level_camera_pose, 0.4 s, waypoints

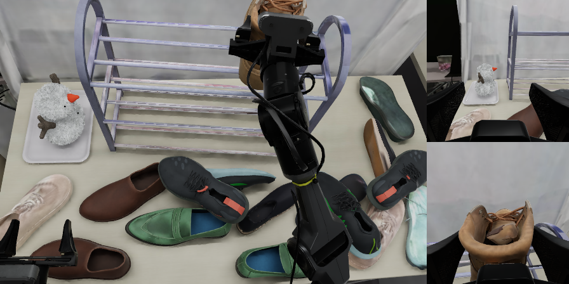R 156 487 480, 8 18 98, 100 -1 -8, 93. L -299 789 170, -2 -2 100, 100 2 2, 100. Camera 1046, 8 90 44, 100 -9 0
R539622370508518598600499492093 L425697293498498600600502502100

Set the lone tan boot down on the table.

R540615368508511599600500492052
